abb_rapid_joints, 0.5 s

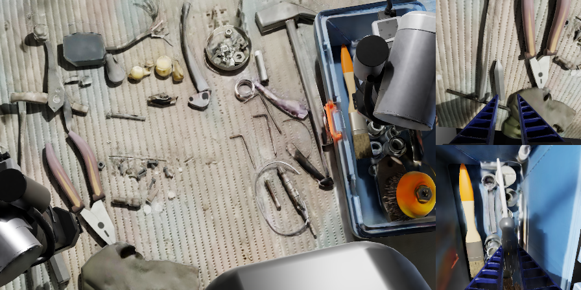R joints -60 -69 66 -112 -65 82 -26, 342 -289 67, 13 -18 -98, -7 -98 17, 21. L joints -30 72 -39 -129 68 86 20, 245 247 68, 1 -3 -100, 19 -98 3, 30. Camera 144 28 1081, 19 -4 -98, -21 -98 0
T_ROB_R: MoveAbsJ [-60.2,-68.7,65.8,-112.0,-64.9,82.2,-25.6], vmax, fine, tool0;
T_ROB_R: g_MoveTo 21.3;
T_ROB_L: MoveAbsJ [-30.4,71.5,-38.9,-128.9,67.5,85.6,20.1], vmax, fine, tool0;
T_ROB_L: g_MoveTo 30.4;

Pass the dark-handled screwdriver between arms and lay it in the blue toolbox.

T_ROB_R: MoveAbsJ [-59.1,-67.8,66.6,-110.8,-63.4,80.7,-26.0], vmax, fine, tool0;
T_ROB_R: g_MoveTo 0.0;
T_ROB_L: MoveAbsJ [-29.1,71.0,-38.7,-128.4,65.8,86.6,20.3], vmax, fine, tool0;
T_ROB_L: g_MoveTo 29.2;
